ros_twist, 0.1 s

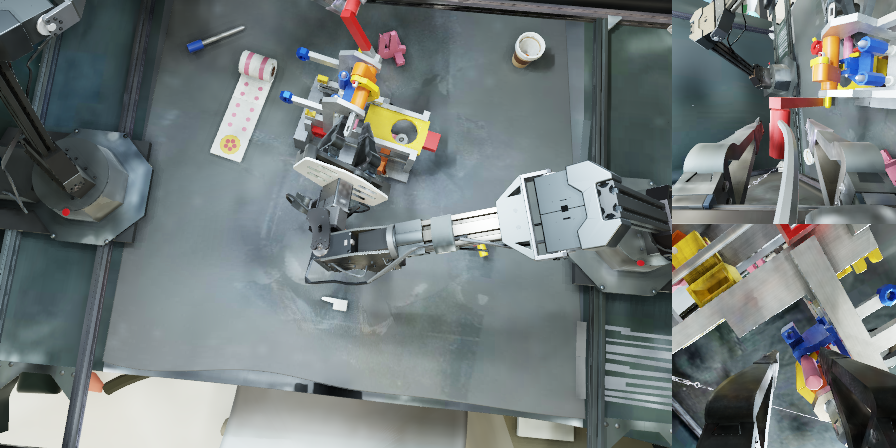R 113 15 145, 97 -9 -23, 20 84 51, 30. L 233 35 277, -47 -79 -39, 7 40 -91, 38. Camera -196 22 919, 19 1 -98, 9 -100 1

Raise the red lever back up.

right_twist: {linear: {x: -0.069, y: 0.006, z: 0.008}, angular: {x: -0.02, y: -0.01, z: 0.03}}
right_gripper: {position: 0.030}
left_twist: {linear: {x: 0.021, y: 0.036, z: 0.019}, angular: {x: 0.00, y: 0.00, z: 0.00}}
left_gripper: {position: 0.038}
